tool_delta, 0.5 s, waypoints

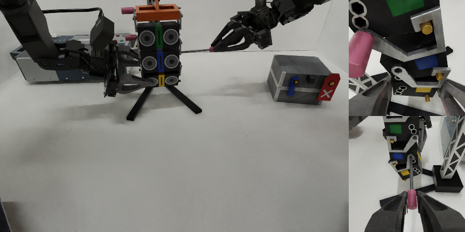R 101 177 505, -90 40 -18, -20 -1 98, 11. L -75 230 474, 90 33 28, 13 41 -90, 54. Camera 315, -1 61 79, 100 2 0

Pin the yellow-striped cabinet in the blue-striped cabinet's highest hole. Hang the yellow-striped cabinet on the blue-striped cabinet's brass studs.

R508498518501500501493 L500500500500500500459
